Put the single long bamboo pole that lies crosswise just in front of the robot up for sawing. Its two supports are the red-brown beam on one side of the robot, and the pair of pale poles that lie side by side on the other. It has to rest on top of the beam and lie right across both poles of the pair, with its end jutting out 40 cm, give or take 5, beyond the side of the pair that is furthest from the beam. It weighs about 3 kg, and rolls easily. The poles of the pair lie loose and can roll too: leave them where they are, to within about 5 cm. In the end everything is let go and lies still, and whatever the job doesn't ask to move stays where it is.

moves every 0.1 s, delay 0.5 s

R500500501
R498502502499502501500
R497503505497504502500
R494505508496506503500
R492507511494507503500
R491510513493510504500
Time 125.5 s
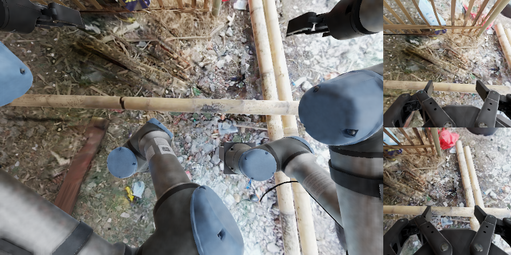C585 R573595322501590543600500498088 L420589326502587549600498499087

R489512516492512504500
R487514518491514505500
R486517520489515505500
R484520522488517505500
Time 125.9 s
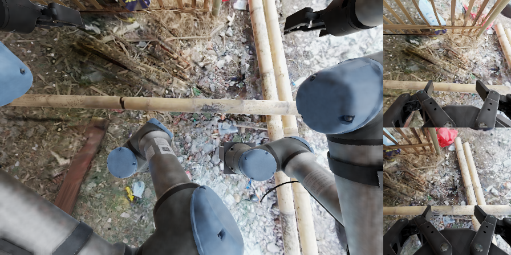C585 R572597324501592540600502493088 L420589326502587549600498499087

R484523523487520504500
R483526524487522503500
R481529525486523503500
R480533526485524502500
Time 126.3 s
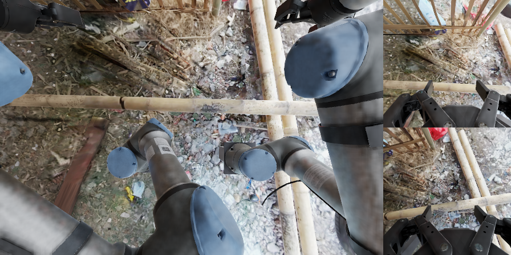C585 R567603331501596528596507475088 L420589326502587549600498499087

R480536526484525501500
R480540526484527499500
R480544525484528497500
R480548525483529495500
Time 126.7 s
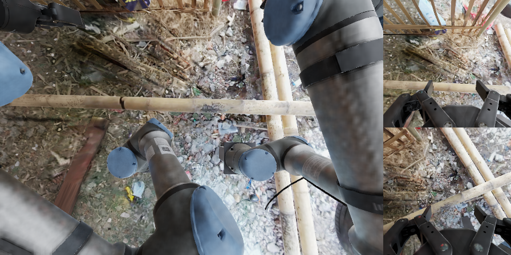C585 R561612340501599511586504449088 L420589326502587549600498499087

R480551523482529494500
R480554522482530492500
R480557519482531490500
R481560517482531488500
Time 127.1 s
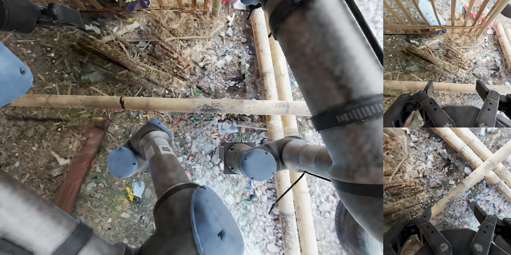C585 R554627349502599490564491423088 L420589326502587549600498499087

R482563514482530486500
R483566511483529484500
R484567508483529482500
R485568505483528481500
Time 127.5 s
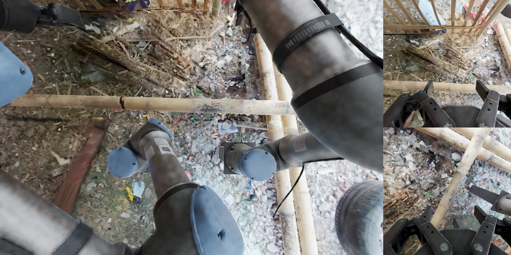C585 R547646357503594467529467410088 L420589326502587549600498499087

R486569502482527480500
R488569498483525479500
R490568494483524477500
R491567491484523476500
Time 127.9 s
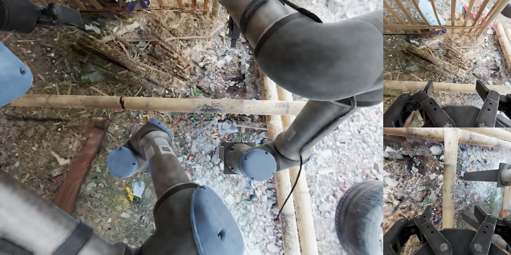C585 R541670361503584445487446417088 L420589326502587549600498499087

R492567488484521476500
R493565486485519476500
R495562483485517476500
R495559482486516476500
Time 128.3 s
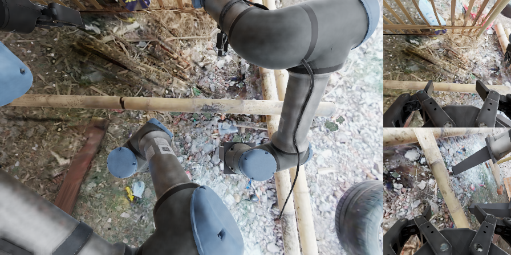C585 R537692361503570429451439438088 L420589326502587549600498499087

R496556480486514477500
R497552479487512478500
R499549478488511479500
R499544479489510480500
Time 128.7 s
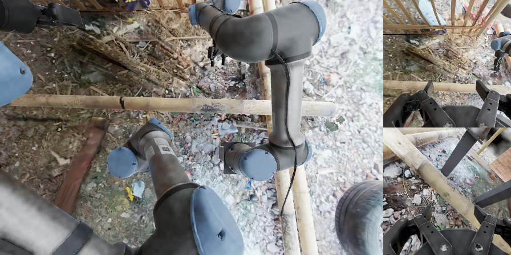C585 R534719356501552415418451470088 L420589326502587549600498499087

R499540480490508482500
R500535481491507483500
R501530482492505485500
R500525485493504488500
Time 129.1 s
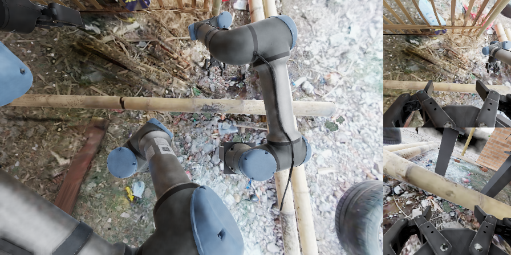C585 R533736350499538408405471489088 L420589326502587549600498499087

R500520488495503491500
R500514491496503493500
R500508494498502495500
R500504497
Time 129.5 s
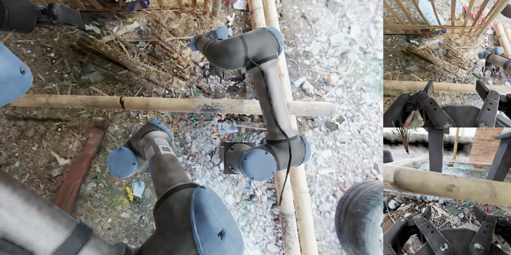C585 R533751342497526403400495502088 L420589326502587549600498499087

hold
hold
hold
hold
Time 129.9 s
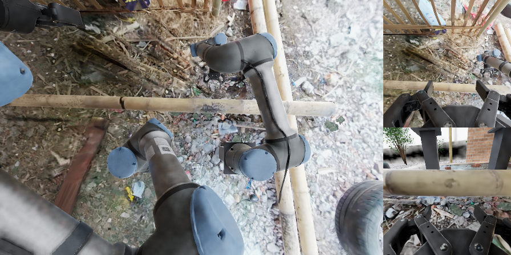C585 R534757338496521402400505506088 L420589326502587549600498499087

L499500501
L497502502499502501500
L494504504497504501500
L490506507495507502500
L487508510493510502500
L483511512492512503500
L481514514491514503500
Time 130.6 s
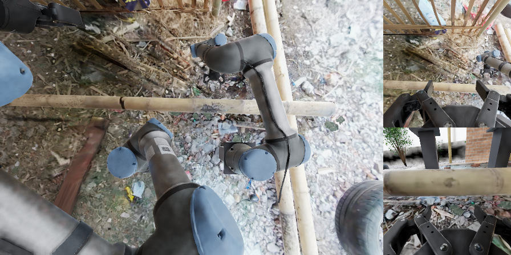C585 R534757338495521402400506506088 L419590327502587549600498499087

L478517517490517503500
L477520519489520502500
L475524521488522502500
L474529522487523501500
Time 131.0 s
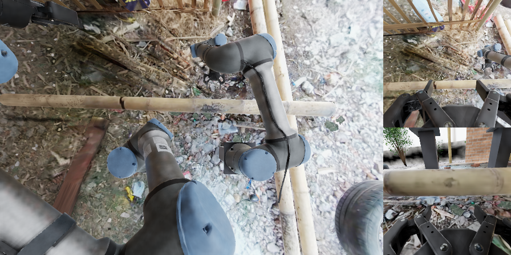C585 R534757338495521402400506506088 L415592330504591542599501487087

L472534525487526501500
L472539526486528499500
L472544527486530498500
L473549527486531497500
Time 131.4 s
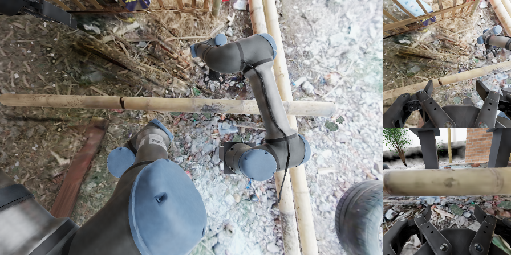C585 R534757338495521402400506506088 L407599336510596528593501464087

L474555527486533495500
L476560526486534493500
L478565525486535491500
L480570524486536490500
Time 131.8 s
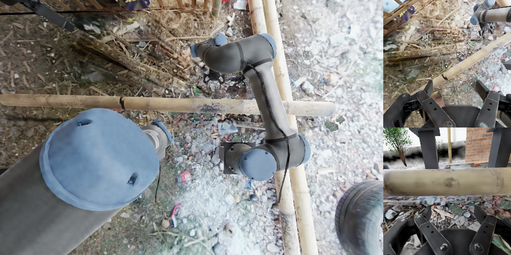C585 R534757338495521402400506506088 L398611345515598509579494439087

L483574522486536488500
L486578519486536486500
L489581515486536483500
L491583512486535481500
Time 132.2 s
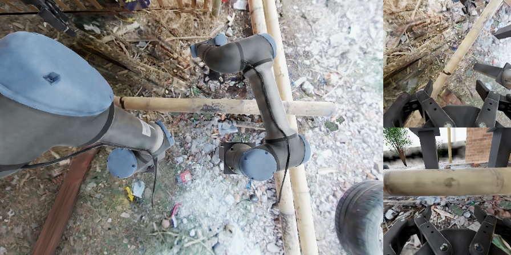C585 R534757338495521402400506506088 L387634355521596481541474413087

L494585509486534480500
L497586505487533479500
L501586501487532478500
L503584496487530477500
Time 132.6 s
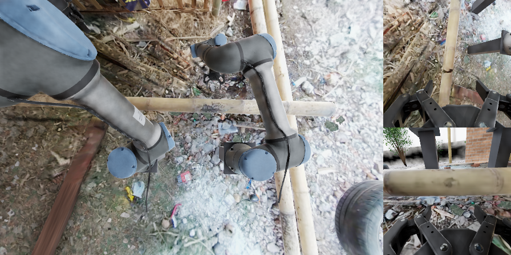C585 R534757338495521402400506506088 L382662363521586454493455411087

L505583493486528476500
L506580489487526476500
L508576486487523476500
L509572483488521477500
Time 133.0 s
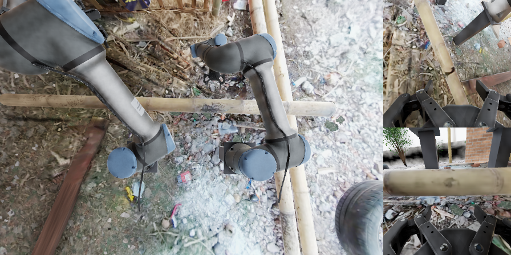C585 R534757338495521402400506506088 L380689365518573434451449429087

L510568482488519478500
L510562481489518479500
L510556480489516481500
L509550480490514482500
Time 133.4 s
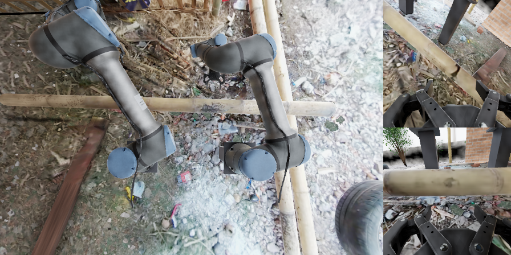C585 R534757338495521402400506506088 L382719362512556418417460461087

L508543481491511484500
L507536483493509486500
L506528486494507490500
L505521490496505493500
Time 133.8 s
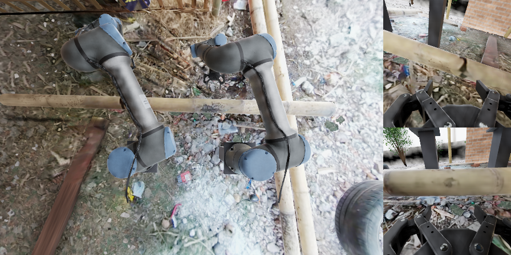C585 R534757338495521402400506506088 L385746355503539408402484490087

L503512494497503496500
L502506497499501498500
L501502499
hold
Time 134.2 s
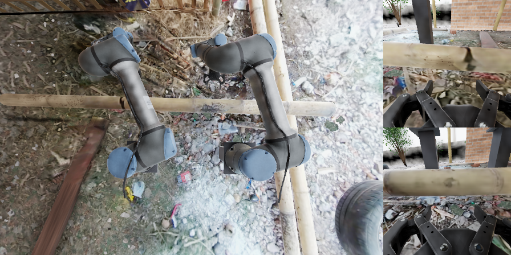C585 R534757338495521402400506506088 L388759348497530405400502503087

hold
hold
R499504496498499501460 L500503494498500500460
R499509492496499501460 L499506489498500500460
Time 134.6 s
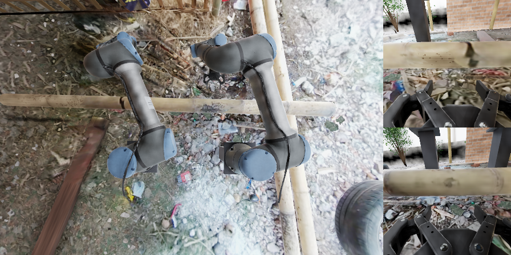C585 R534757338495521402400506506088 L389762347496528404400505506087

R498512489495499502460 L499508485497500500460
R497511489496499501460 L498508484498499500460
R497510489496499501460 L497506486497499501460
R498510488496500501462 L498508486497500501462
R498510488496500501472 L498509488498500501476
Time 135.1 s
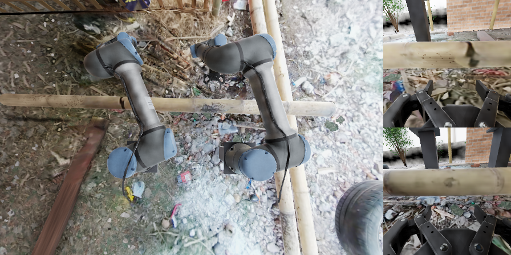C585 R534759336496519402400505505072 L389763346496526404400505506070

R499509487496500501488 L499510488498500500493
R499509487496500500500 L499511488
R499509487496500500500 L500511488498500500500
R498506491497500500500 L499508492
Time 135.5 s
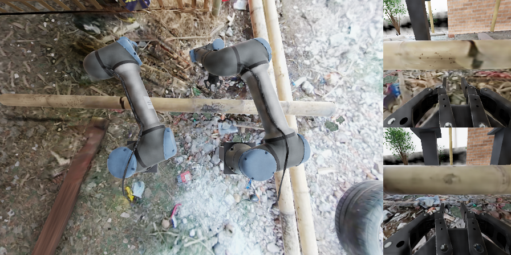C585 R533763332496513401400504504021 L388766340497523403400505505016

R498504490497500500500 L499506490498500500500
R498503488497500500500 L499505488
R499504484496500500500 L499506484498501500500
R499504484497500501500 L499506485
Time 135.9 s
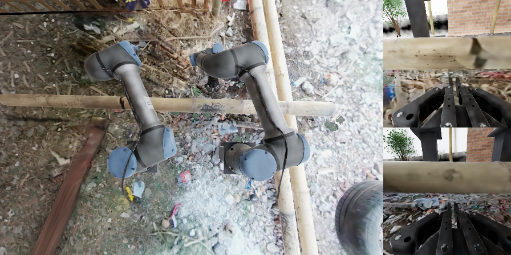C585 R533766327496508400400504505009 L388770336497521402400505504009

R499504485497500501500 L498504488498500501500
R498502485 L498503487
R498501486498500500500 L498502488
R498500486498500500500 L499503487
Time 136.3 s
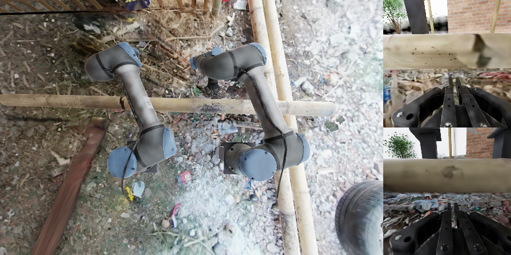C585 R533768323496504400400504505009 L389772332497519402400505505009

R498499490 L498501491
R498499490498500500500 L498500491
R498499492 L498500492
R498499496 L498499496
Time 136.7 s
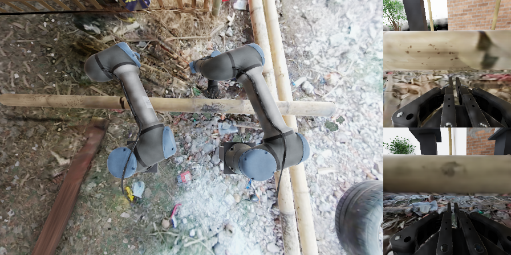C585 R533769317495501400400504505009 L388774326497517401400505504009

R499500494 L498500496
R499499495 L498499496
R498498494499500501500 L498500494499500500500
R498498496 L497499495
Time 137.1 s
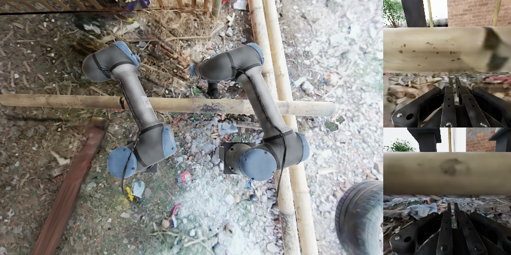C585 R532769313495498400400504505009 L388774323496517401400505504009

R498498496 L498500495
R499499495 L499500495
R498499496 L499500497
R498498497 L498499497
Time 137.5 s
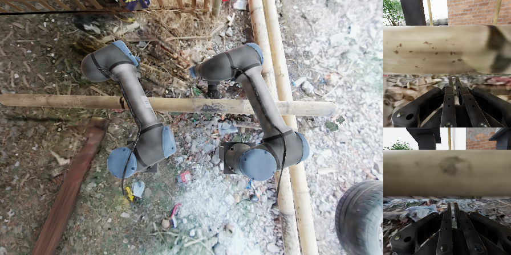C585 R533769311495498400400504505009 L388775321496517401400505504009

R498498498 L498499497
R499498499 L498499498
R498499499500499500500 L498499499
R498499499 L498499499
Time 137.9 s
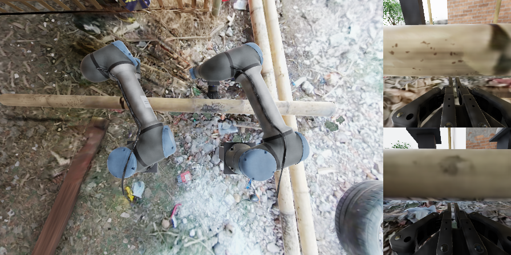C585 R532769309495496400400504505009 L388775319497516401400505504009

R498498498 L498499498
R499498498 L498499498
R499498498 L498499498
R499499499 L498498499
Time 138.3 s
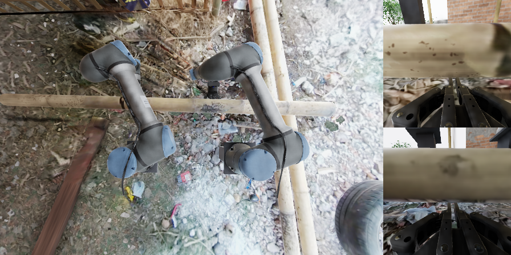C585 R532769308495496400400504505009 L388775318497516401400505504009

R499499499500500500500 L498498499
R498498499 L498499499
R498498499 L498499499499500500500
R498498498 L498499499
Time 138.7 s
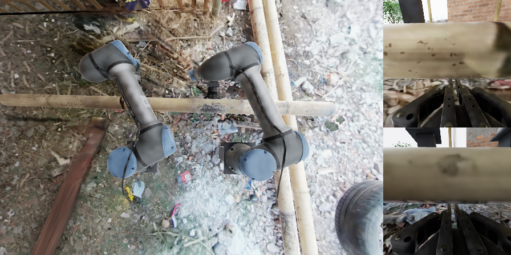C585 R532768307495496400400504504009 L388775316497516401400505504009

R498499500 L499499498
R498499501 L499500498
R499499501
R499499501
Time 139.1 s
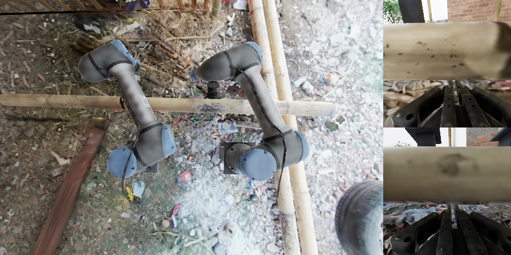C585 R532768305495496400400504505009 L388775316497515401400505504009

R499499501
R499499502
hold
hold
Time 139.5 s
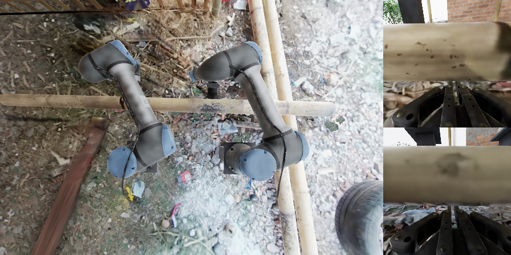C585 R532768305495496400400504505009 L388775315497515401400505504009

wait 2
R500498500499500500500 L500500500
R500496500 L501501500498501500500
R500495500498500500500 L501500499
R500495499
R500494499 L501499497498500500500
R500493498498500500500 L501498498
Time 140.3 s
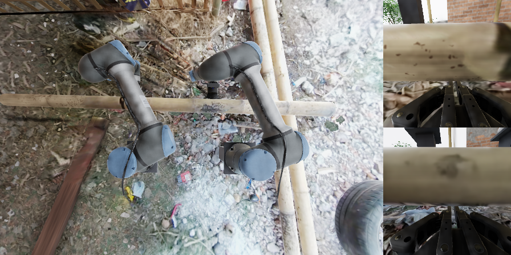C585 R532768305495496400400504504009 L387775315497515401400505504009

R500491499497500500500 L501496498496500500500
R500489499496500499500 L501496496496500499500
R499487499496501499500 L500494497495500499500
R499486499496501499500 L501494495495500499500
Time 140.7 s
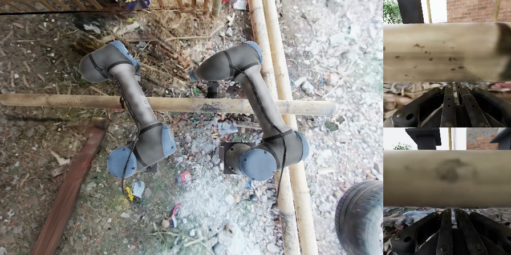C585 R532766305495494400400504504009 L387775315496513401400505505009

R499484499496501499500 L501492495494500499500
R499484499496500499500 L501492495494501499500
R499484500497500499500 L500491495494501499500
R499486500 L500491495494501499500
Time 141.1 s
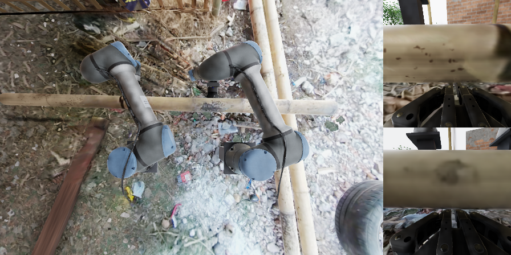C585 R532764305495491400400505504009 L387772315496509400400506505009

R500488501 L501492496495500499500
R500490500499500499500 L501493496496500499500
R500494500 L501495497497500499500
R500497500 L501495498497500500500
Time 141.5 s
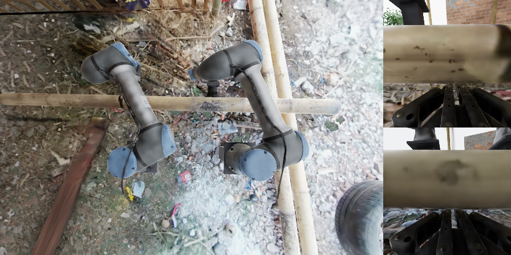C585 R531759305495487401400506505009 L387769314495503400400506505009

L500494498497500500500
R500499500499500501500 L500494498496500501500
L500496497
L500496498
